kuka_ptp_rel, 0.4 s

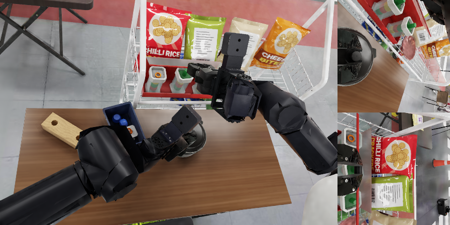R joints -39 -29 43 -112 -89 39 -77, 571 -86 209, 80 -2 -60, -3 -100 0, 16. L joints -33 42 -61 -121 53 41 11, 406 -72 109, 44 -70 -56, -85 -53 0, 21. Camera 157 204 747, 42 -29 -86, -15 -96 25

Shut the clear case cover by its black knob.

R: PTP_REL {A1 4.75, A2 -1.66, A3 2.16, A4 -2.30, A5 7.43, A6 -4.37, A7 3.91}
R: GRIP(0.2)
L: GRIP(0.4)
